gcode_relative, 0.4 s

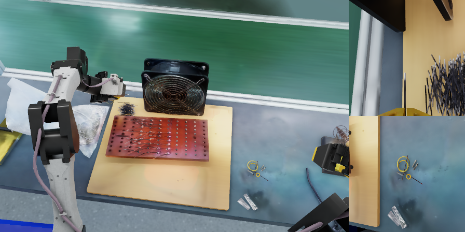R 279 -385 226, 47 46 -76, 0 -86 -52, 94. L 530 236 76, 33 -63 -70, -91 -3 -41, 0. Camera -116 -44 968, 54 7 -84, 13 -99 0

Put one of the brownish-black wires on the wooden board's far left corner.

T2 G91 G1 X3.7 Y-0.4 Z-20.3 A-0.8 B2.4 C-0.3 S0.0
